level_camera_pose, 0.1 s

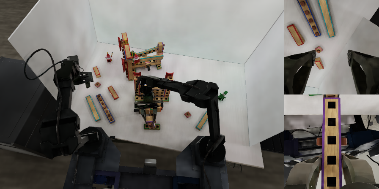R 49 831 318, 10 62 -78, 99 -16 0, 31. L -312 743 469, -11 98 15, -97 -7 -24, 55. Camera 996, 1 87 50, 100 -1 0
R512708330510562422599484500031 L422686367489598515403493476055

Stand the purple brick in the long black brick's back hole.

R513708331507558419599489501000
